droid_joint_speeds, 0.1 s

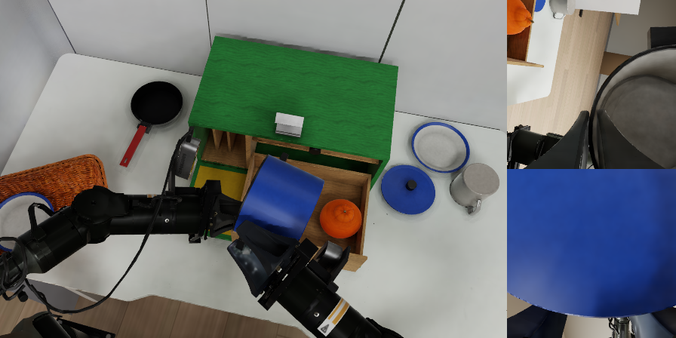R joints 67 55 -40 21 -16 87, 173 -4 416, 51 86 6, -27 22 -94, 46. L joints -30 70 -49 -83 39 1, 237 5 337, 28 -92 -28, 20 -23 95, 5. Camera 12 -48 990, 42 8 -91, 20 -98 0

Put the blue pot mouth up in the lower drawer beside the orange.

[0.02, -0.59, 0.29, 0.67, 0.30, -0.69, 0.55, -0.01, 0.00, 0.00, -0.01, 0.01, 0.00, 1.00]
